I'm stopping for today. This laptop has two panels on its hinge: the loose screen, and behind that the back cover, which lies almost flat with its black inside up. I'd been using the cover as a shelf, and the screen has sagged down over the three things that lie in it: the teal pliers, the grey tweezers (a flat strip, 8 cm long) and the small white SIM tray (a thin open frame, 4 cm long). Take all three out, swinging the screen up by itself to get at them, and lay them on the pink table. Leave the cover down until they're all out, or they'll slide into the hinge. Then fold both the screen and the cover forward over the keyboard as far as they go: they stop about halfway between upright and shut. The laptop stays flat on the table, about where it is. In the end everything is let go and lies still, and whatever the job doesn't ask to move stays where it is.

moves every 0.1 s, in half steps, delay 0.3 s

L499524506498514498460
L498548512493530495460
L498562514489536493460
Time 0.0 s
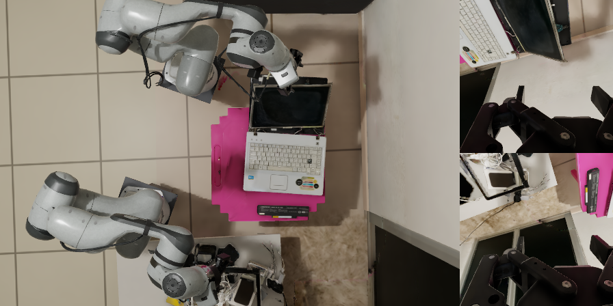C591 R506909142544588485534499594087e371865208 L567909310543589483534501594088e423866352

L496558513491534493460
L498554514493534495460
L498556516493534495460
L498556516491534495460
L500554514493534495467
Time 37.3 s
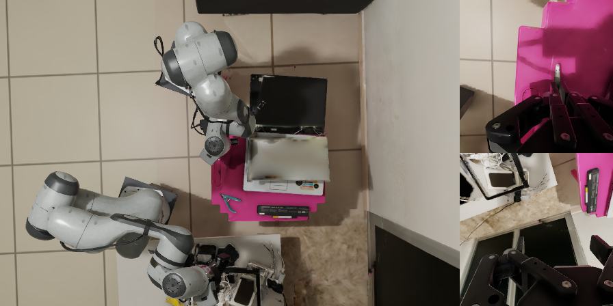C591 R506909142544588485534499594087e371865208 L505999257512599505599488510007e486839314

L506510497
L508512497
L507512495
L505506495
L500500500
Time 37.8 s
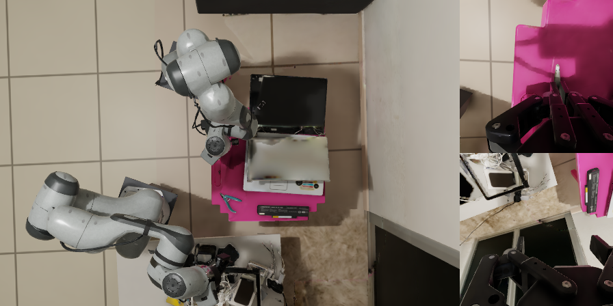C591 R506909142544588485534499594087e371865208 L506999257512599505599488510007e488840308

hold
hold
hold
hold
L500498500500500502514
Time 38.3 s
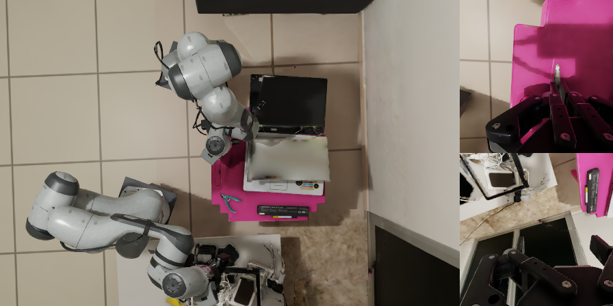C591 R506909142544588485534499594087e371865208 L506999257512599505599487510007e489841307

L500498500500500502509
L494454499500500500509
L483414496
L497390507504504501500
L511406519507508507500
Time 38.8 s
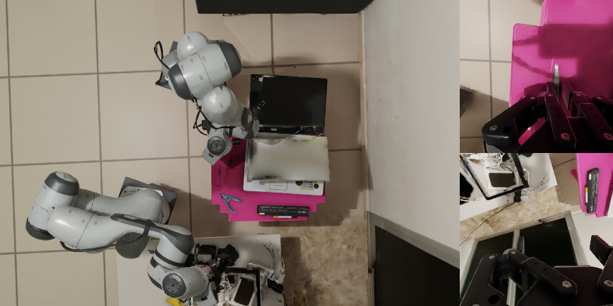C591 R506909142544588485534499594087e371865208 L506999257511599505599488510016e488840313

L536448525510516515500
L545470530513524518500
L552488537513524518500
L554488537510522517500
L541492531508516513500
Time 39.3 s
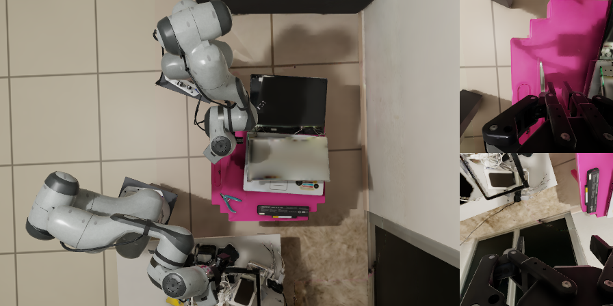C591 R506909142544588485534499594087e371865208 L511983262506599511600495497016e483838338

L541494535501520510500
L544496540497528508500
L535496535495518507500
L531496536495518505500
L534498540495524505500
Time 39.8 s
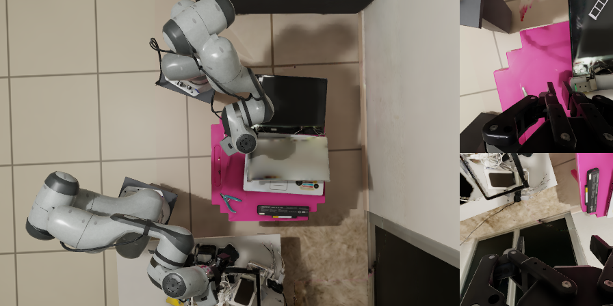C591 R506909142544588485534499594087e371865208 L524982272498599516597505477016e485838341

L543498546495520507500
L541496545493520507500
L536498543495522507500
L536500541495520507500
L521496523497512505500
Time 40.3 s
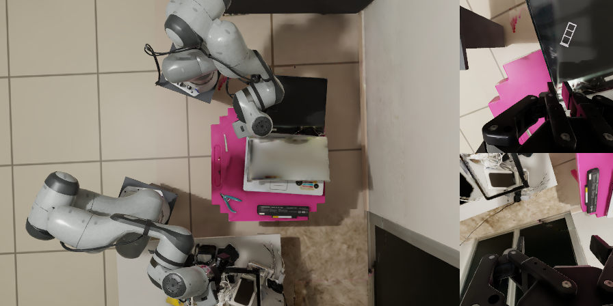C591 R506909142544588485534499594087e371865208 L534981282497599513591508459016e484840348

L516496516498510502500
L516498516499512504500
L521498521497510505500
L517498518497508505500
L512498512498508502500
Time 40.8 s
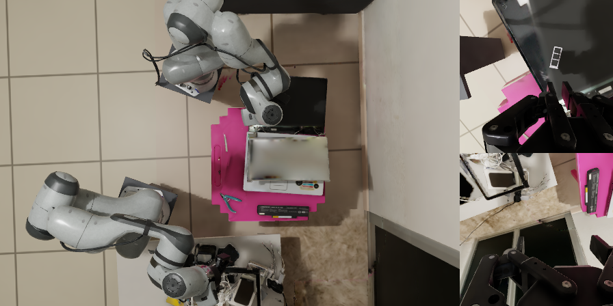C591 R506909142544588485534499594087e371865208 L540982289495599511585510449016e484840351

L509498509498506502500
L509498509498504502500
L510498511498506502500
L510498511498506502500
L507496507
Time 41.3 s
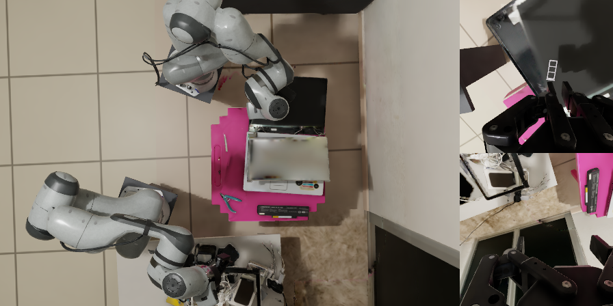C591 R506909142544588485534499594087e371865208 L544982294494599510581511443016e485841352

L502496502e504504514
Le504504512
L498498498
L498496498
hold
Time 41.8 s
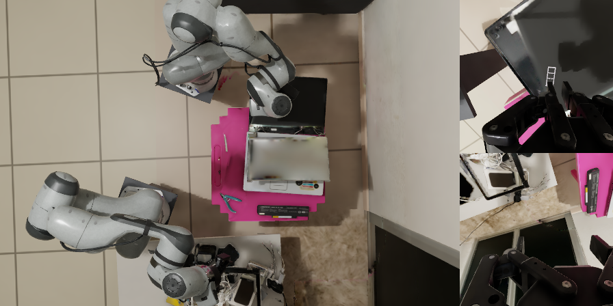C591 R506909142544588485534499594087e371865208 L545982295494599510580511441016e485841352

hold
hold
hold
hold
L498526502500506500521
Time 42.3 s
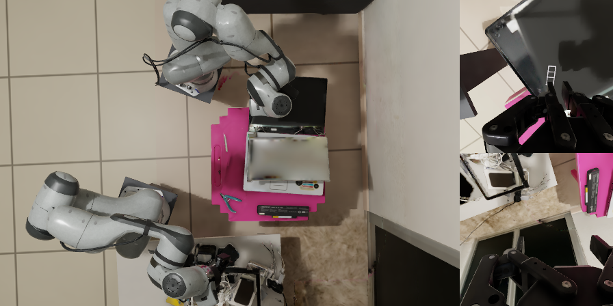C591 R506909142544588485534499594087e371865208 L545982295493599510580511441016e486841353

L498546502500508500521
L498554502500506500517
L500532498500504500508
L500522500498504500500
L500522500
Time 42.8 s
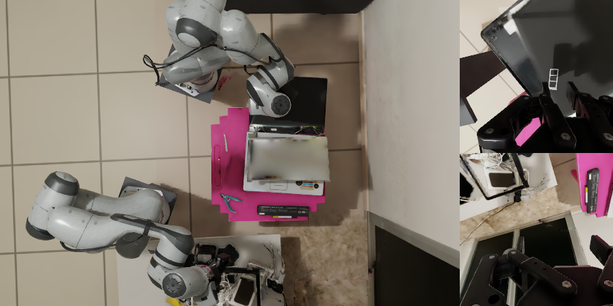C591 R506909142544588485534499594087e371865208 L545989296493599511577512437037e489840347

L498526500
L498520498500502500500
L500516500
L500512500
L500512498
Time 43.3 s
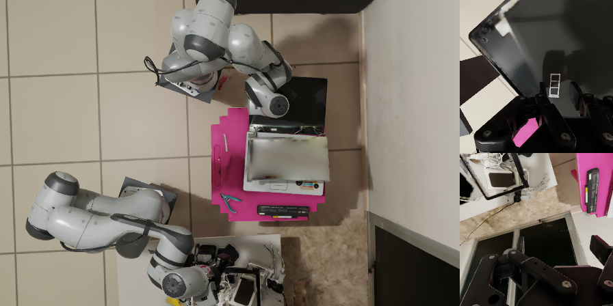C591 R506909142544588485534499594087e371865208 L544994296493599510576512436036e494839338

L498514498
L498516500
L500510500
L500504500
L498504502
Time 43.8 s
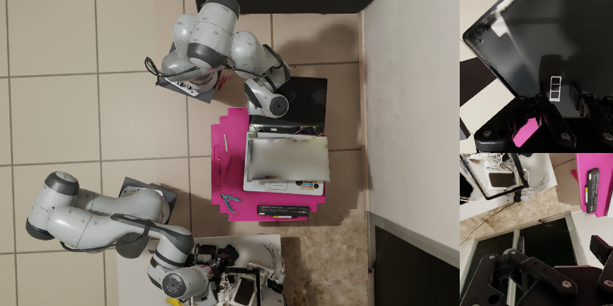C591 R506909142544588485534499594087e371865208 L544997296493599510575512435036e495839334

L498504502
L498504502
L498504502
L498504502
L498504502
L498504502
L498504502
L498504502
L498504502
L498504502
L498504502500502500464
L498504502500502500464
L496506503500500500467
L495506505502500502477
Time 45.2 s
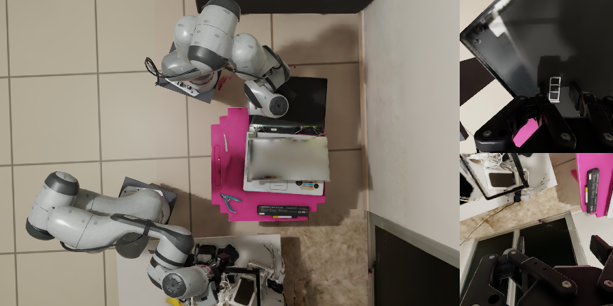C591 R506909142544588485534499594087e371865208 L545997296494599510575511435034e496839332

L493506505502500502487
L493506505502500502487
L493506505500500500487
L493506505
L493506505
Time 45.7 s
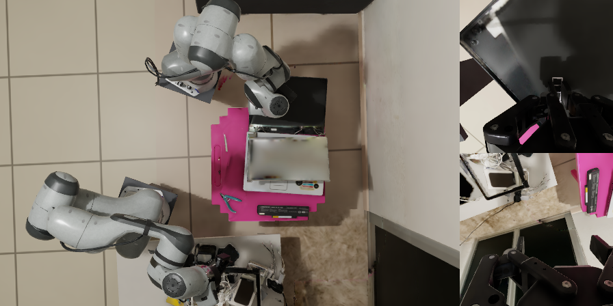C591 R506909142544588485534499594087e371865208 L545997296494599509575511435013e496839332

L493506505
L493506505
L493506505
L493506505
L493506505
L493506505
L490458503
L488412500
L479388477502490498490
L460408461506482497490
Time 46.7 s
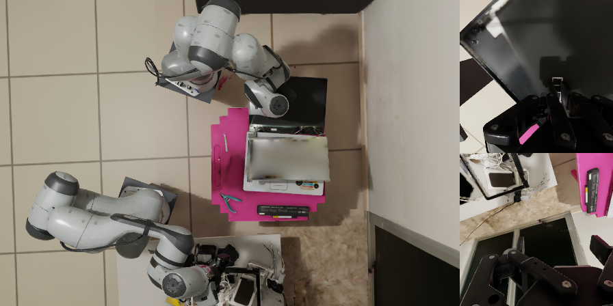C591 R506909142544588485534499594087e371865208 L544995296493599510575512435013e493840338

L449448441510484497490
L456462444506486497490
L463466455502484498490
L476476471502490498490
L473486465502492498490
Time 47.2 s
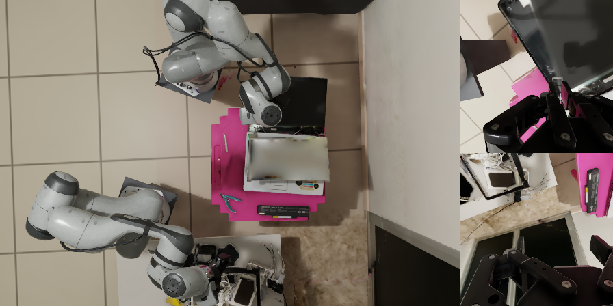C591 R506909142544588485534499594087e371865208 L534975286494599513582512445013e482843359

L467490452501486496490
L457488437501484496490
L476492459501490496490
L482502460495490493490
L475512451490484487490
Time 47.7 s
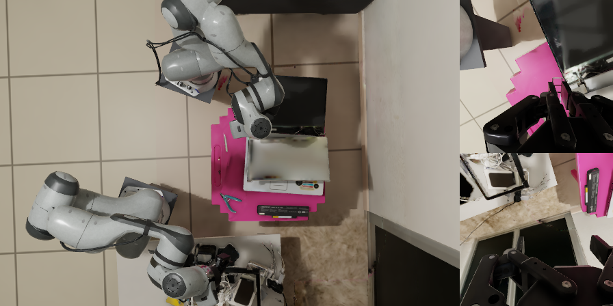C591 R506909142544588485534499594087e371865208 L526971277494599513588511454013e483843359

L461518439490482485490
L465522438492484487490
L471522437492486487490
L469524438492484487490
L480516458495490493490
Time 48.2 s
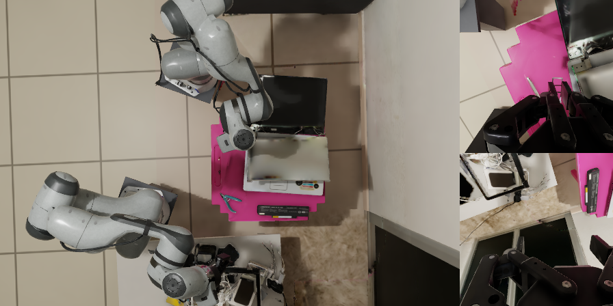C591 R506909142544588485534499594087e371865208 L517974263502600507594500467013e484840350

L482516460495492493490
L479516451492486489490
L465526436492486485490
L477518455497492490490
L486516458495488491490
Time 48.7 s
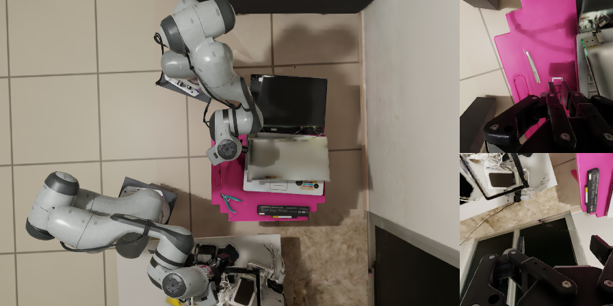C591 R506909142544588485534499594087e371865208 L511979251510599503597490479013e484838336

L483518452490482487490
L472530445492486485490
L492546461497492492490
L517548475
L518548485
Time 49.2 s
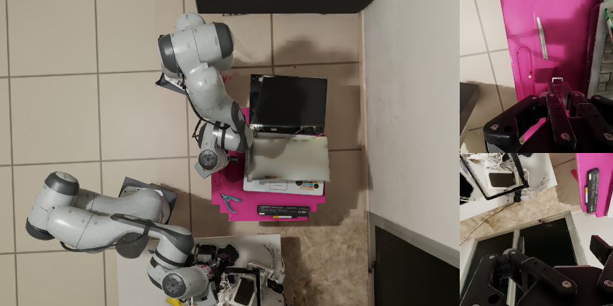C591 R506909142544588485534499594087e371865208 L503986239520598500598480492013e484838319

L508538485
L504520485
L509516491
L507518495
L507520495
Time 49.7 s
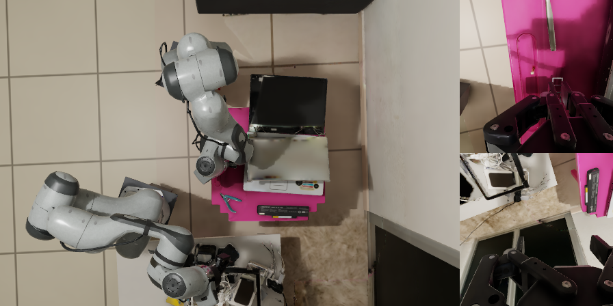C591 R506909142544588485534499594087e371865208 L506996235521598500597479493013e486841303

L505516493
L505512493
L503512495
L505512495
L505510493
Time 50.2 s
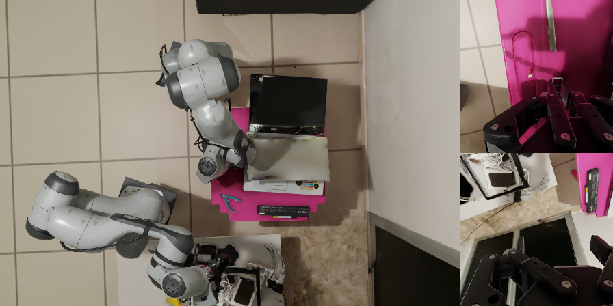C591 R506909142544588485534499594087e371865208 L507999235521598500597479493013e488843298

L501504494
L499500494
L499498494
L501498496
hold
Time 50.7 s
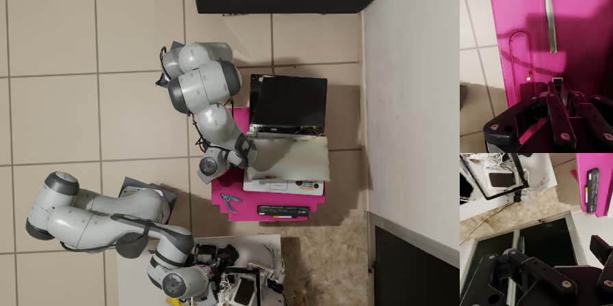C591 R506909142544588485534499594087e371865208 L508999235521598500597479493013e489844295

hold
hold
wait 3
L500500500498500500514
L500500500498500500509
L486456502500500500509
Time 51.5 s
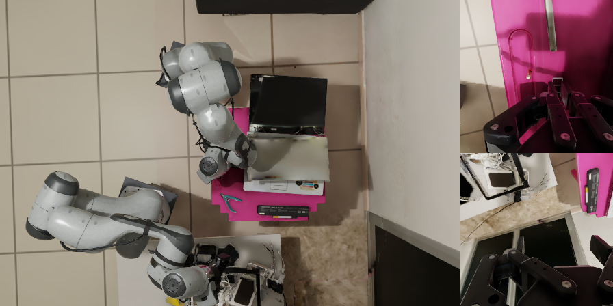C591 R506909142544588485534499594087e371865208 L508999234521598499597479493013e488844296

L474410502
L478386527505500503500
L489400552507500507500
L505444564508500515500
L515466563508500515500
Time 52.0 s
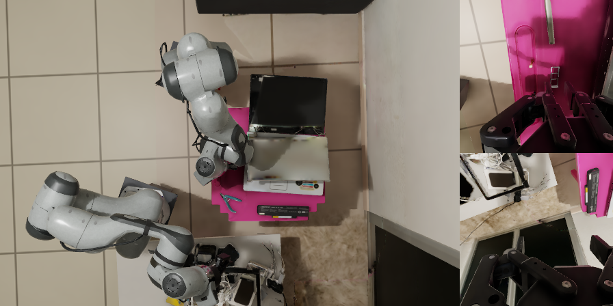C591 R506909142544588485534499594087e371865208 L505991234521598499597479493022e485840307

L521482566508500517500
L511488537505500509500
L519488534503500508500
L534492542503500508500
L551488557501500510500
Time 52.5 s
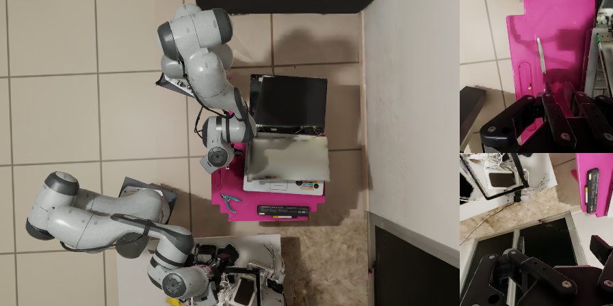C591 R506909142544588485534499594087e371865208 L508978250509599506599491492022e482838335

L529490534499500506500
L532498524
L550502523498500500500
L570500535494500503500
L542500522
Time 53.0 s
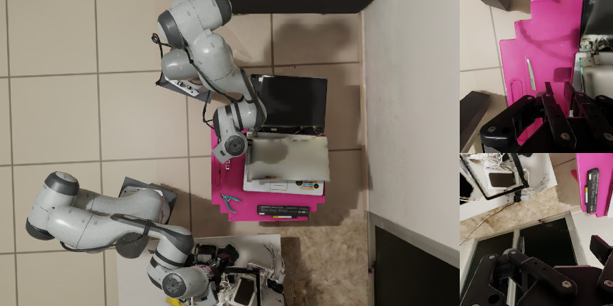C591 R506909142544588485534499594087e371865208 L515976259504600507600497492022e482839344

L535502521496500501500
L550502523496500501500
L574502534494500501500
L545502520
L537504517498502500500
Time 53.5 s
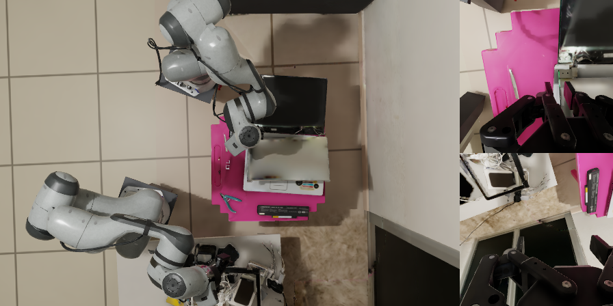C591 R506909142544588485534499594087e371865208 L529976266502600503600498493022e483839346

L550504523496500501500
L572504536
L542502522
L533504521498502502500
L545504534494502503500
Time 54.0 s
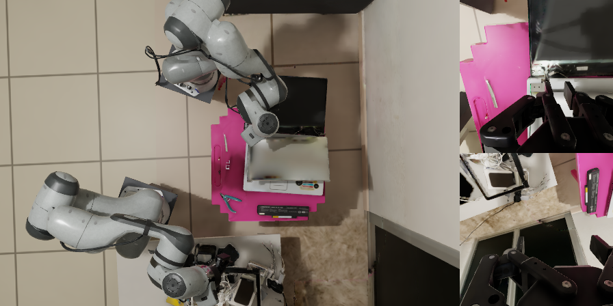C591 R506909142544588485534499594087e371865208 L542977272501600500600499493022e484839346

L562506550492500503500
L535504529
L526506527492500501500
L536506539484500500500
L544506554480500501500
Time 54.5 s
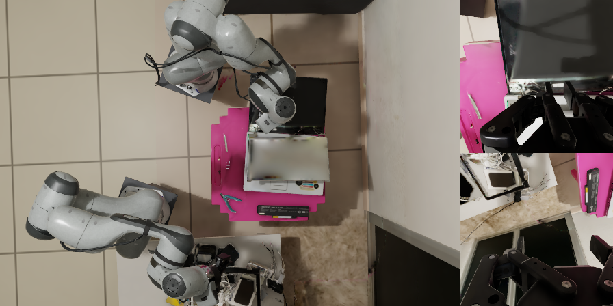C591 R506909142544588485534499594087e371865208 L554977282499600496600500493022e486840348

L532506554476500501500
L527508551472500502500
L523508545474500502500
L517508548476502503500
L519508550474502502500
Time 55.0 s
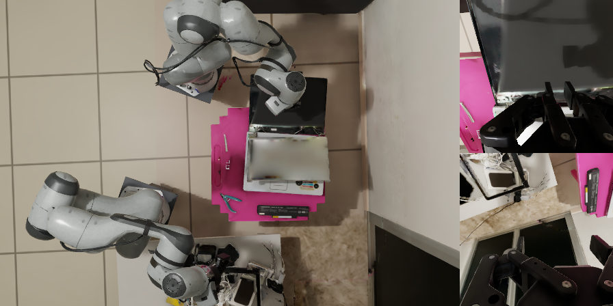C591 R506909142544588485534499594087e371865208 L563979294498598478600500493022e486842355

L520508556474500502500
L514506555474500502500
L516506556476500503500
L518506558476500503500
L516506556474502502500
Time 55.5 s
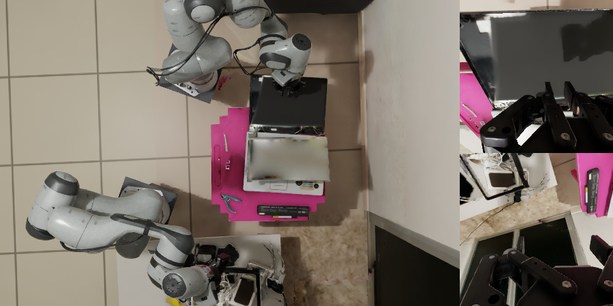C591 R506909142544588485534499594087e371865208 L567981308497590457600500493022e485850371

L517508560474502502500
L518508558476500501500
L518510556472500502500
L516514552466500503500
L516534552466500503500
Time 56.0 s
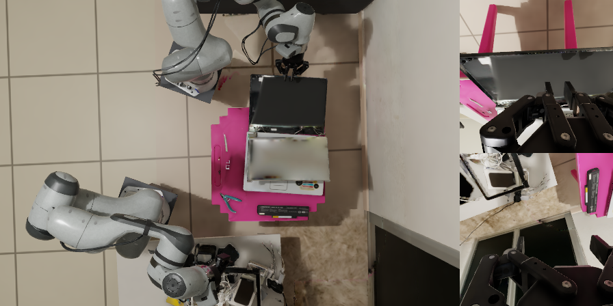C591 R506909142544588485534499594087e371865208 L571983324495578437600501493022e483862386

L514548544474502502500
L512544529484502500500
L510536513488502500500
L503534508490500499500
L500534502492500501500
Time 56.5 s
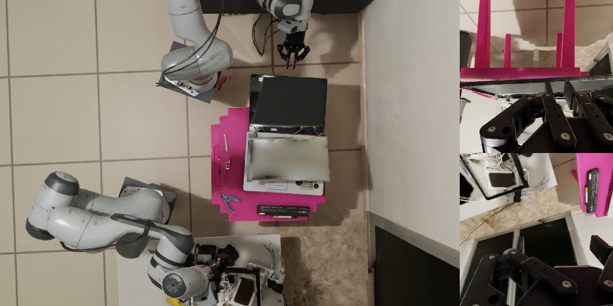C591 R506909142544588485534499594087e371865208 L574992335494559420600501493022e483880400

L505528503494500501500
L503520504496500501500e504530512
L503516504496500499500e499528510
L500514502
L501514504496500501500
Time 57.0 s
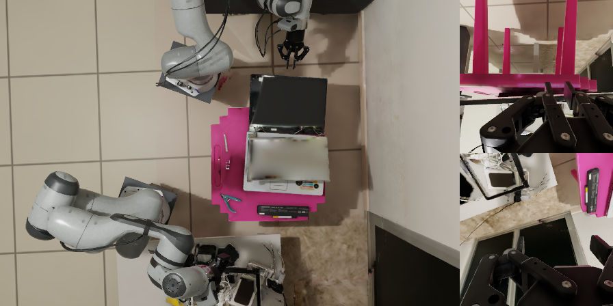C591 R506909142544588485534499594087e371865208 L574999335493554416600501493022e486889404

L503514504
L505514503496500501500
L502508502
hold
L501498504
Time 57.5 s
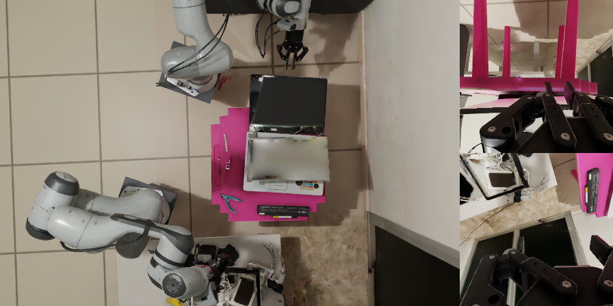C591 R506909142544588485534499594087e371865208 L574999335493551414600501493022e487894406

L501498504
hold
hold
hold
hold
L498510472500500500478
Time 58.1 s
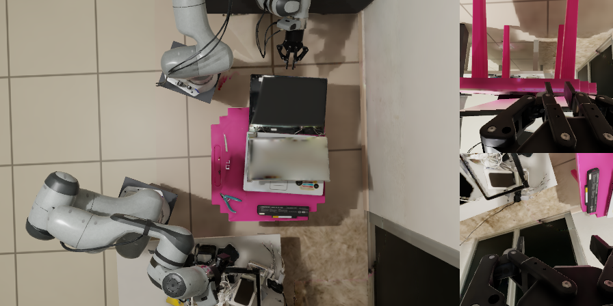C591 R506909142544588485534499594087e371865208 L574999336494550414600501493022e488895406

L496520444500500500478
L499526434500500498481
L500498456500498498492
L499468476
L496442488
L499436492
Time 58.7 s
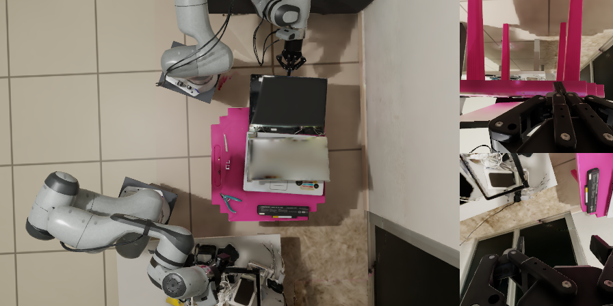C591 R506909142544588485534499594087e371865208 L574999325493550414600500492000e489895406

L500416486502500502500
L501398478506500501500
L499390466512500498500e456438472
L496396458514500498500e453444470
L495404450514498500500
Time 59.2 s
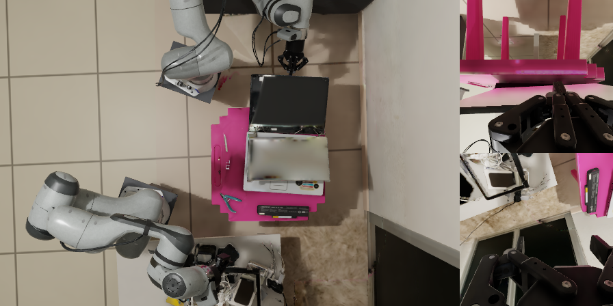C591 R506909142544588485534499594087e371865208 L574988322493553415600501493000e483886402

L494410446516498500500
L495414434518500499500
L496418428516498500500
L495428422516498498500
L494434418516498498500
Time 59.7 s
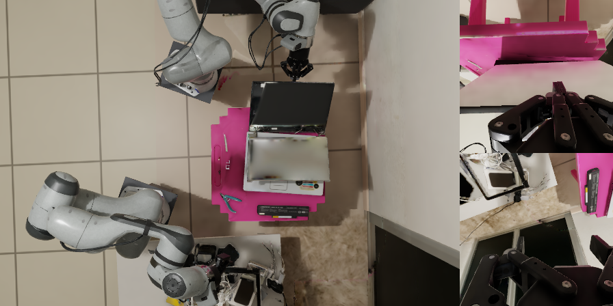C591 R506909142544588485534499594087e371865208 L573964310494566425600501492000e475871394

L495448422516498498500
L496462428512500500500
L497470436510500501500
L499474434510500499500
L498476430512498498500
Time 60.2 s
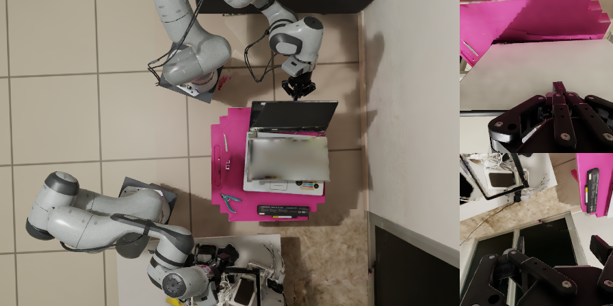C591 R506909142544588485534499594087e371865208 L571949292495577436600501492000e475860385

L498480430510498499500
L498484428510498499500
L498490428512498498500
L498494428512500498500
L497500426512500500500
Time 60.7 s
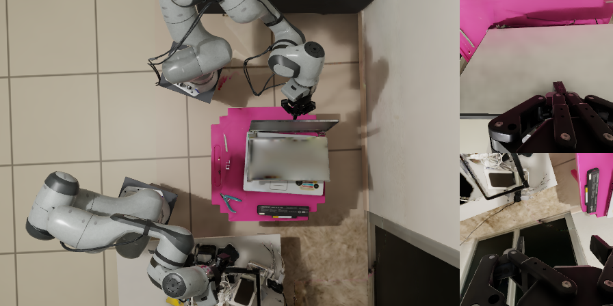C591 R506909142544588485534499594087e371865208 L570944275495583444600501493000e481853376

L498504428510498501500
L498506430510498499500
L498512430510500499500
L498516430512500498500
L498518432510498499500
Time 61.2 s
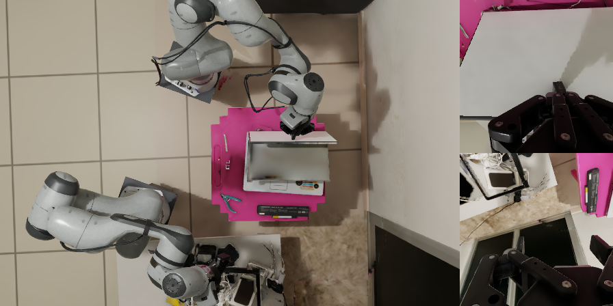C591 R506909142544588485534499594087e371865208 L568944257496589455600500493000e490845362

L500510460
L502510471502500500500
L502510473
L499514462
L499514464502500500500
